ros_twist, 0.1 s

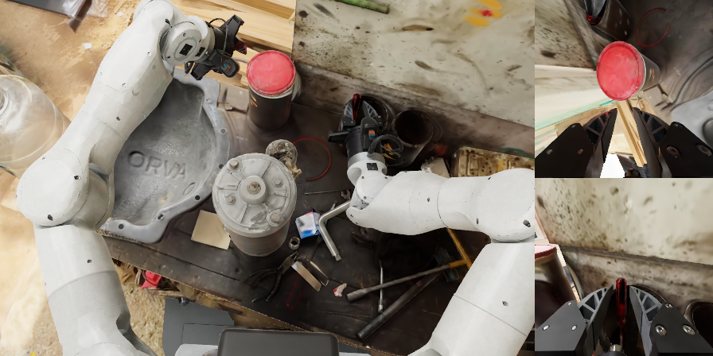R 579 -161 155, 97 6 -25, 6 -100 0, 27. L 646 114 235, 37 -38 -85, -59 60 -53, 25. Camera 94 14 1060, 32 2 -95, 6 -100 0

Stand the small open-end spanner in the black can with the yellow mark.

right_twist: {linear: {x: -0.045, y: 0.000, z: 0.035}, angular: {x: 0.00, y: 0.00, z: 0.00}}
right_gripper: {position: 0.026}
left_twist: {linear: {x: 0.000, y: 0.000, z: 0.000}, angular: {x: 0.00, y: 0.00, z: 0.00}}
left_gripper: {position: 0.026}
